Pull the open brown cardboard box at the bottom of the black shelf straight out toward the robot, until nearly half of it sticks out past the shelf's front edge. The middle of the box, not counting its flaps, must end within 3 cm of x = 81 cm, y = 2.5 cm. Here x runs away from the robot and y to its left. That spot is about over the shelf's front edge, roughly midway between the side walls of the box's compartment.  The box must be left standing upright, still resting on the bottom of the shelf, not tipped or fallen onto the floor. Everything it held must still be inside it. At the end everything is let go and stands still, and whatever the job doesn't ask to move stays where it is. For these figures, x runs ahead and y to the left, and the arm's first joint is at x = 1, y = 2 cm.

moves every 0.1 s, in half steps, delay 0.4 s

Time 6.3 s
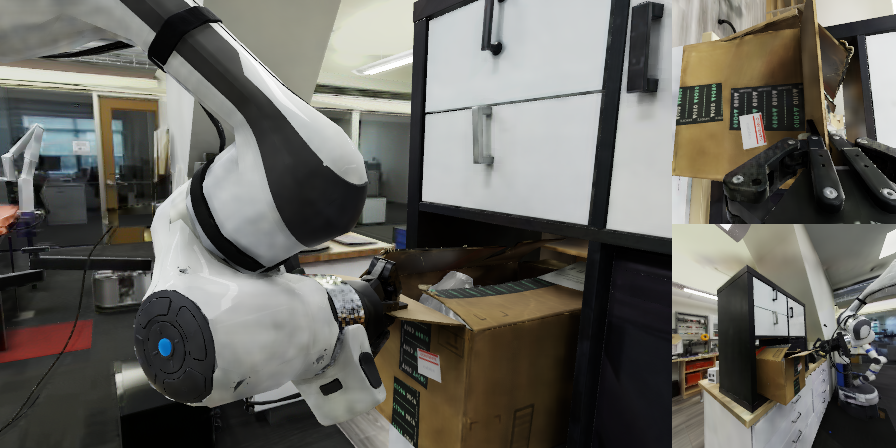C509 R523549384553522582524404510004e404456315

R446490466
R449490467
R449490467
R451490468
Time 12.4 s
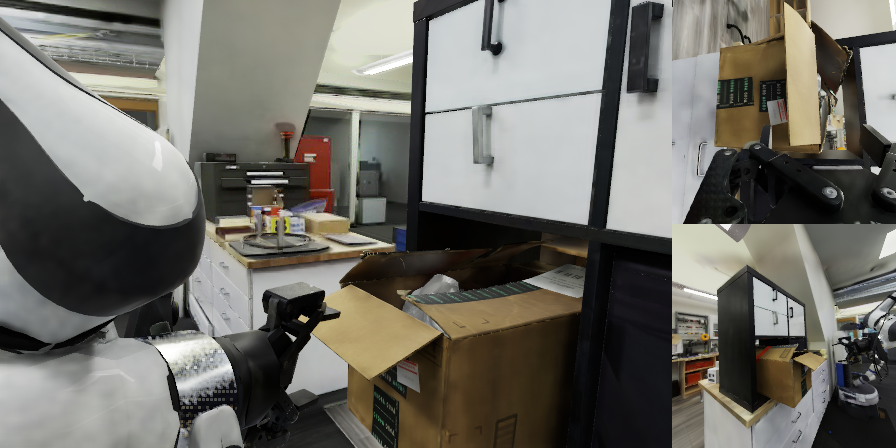C509 R501553359552522583524403511088e381459296

hold
hold
hold
hold
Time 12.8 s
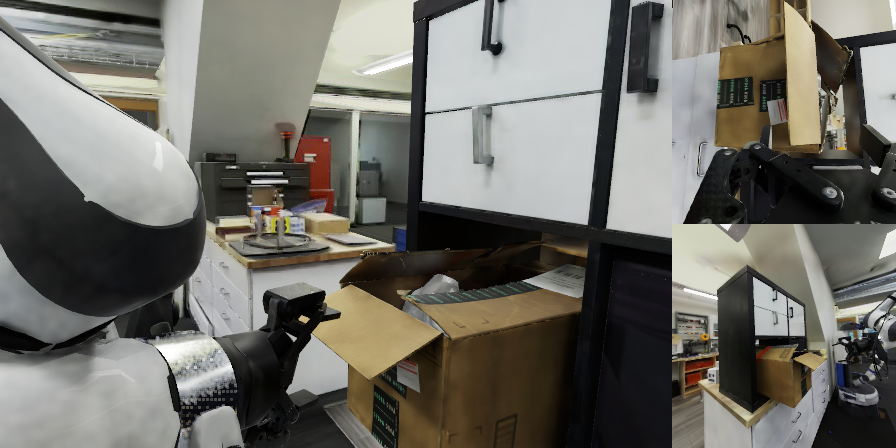C509 R501553359552522583524403511088e381459296

hold
hold
hold
hold
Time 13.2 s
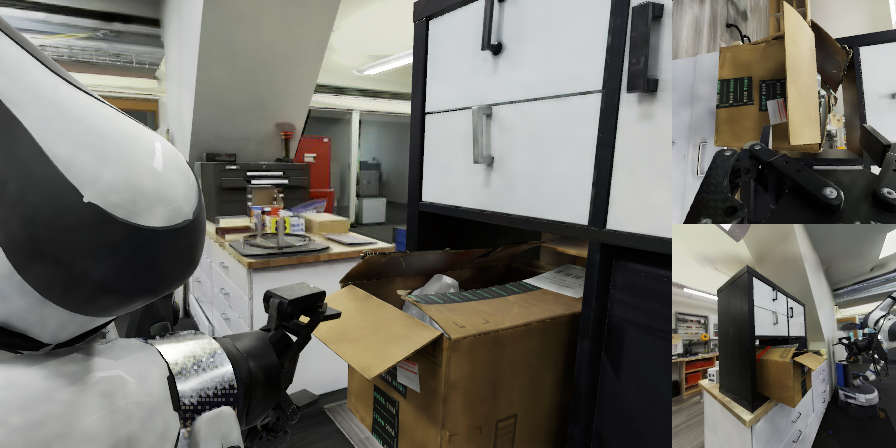C509 R501553359552522582524403511088e381459296

hold
hold
hold
hold
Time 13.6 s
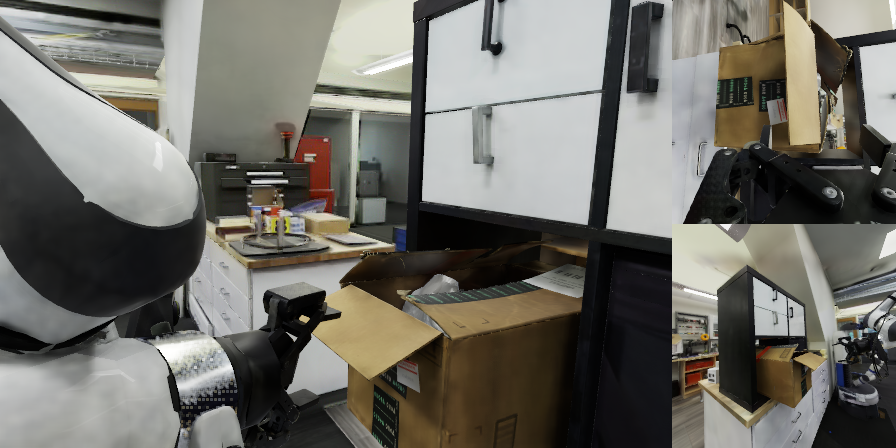C509 R501553359552522582524403511088e381459296

done
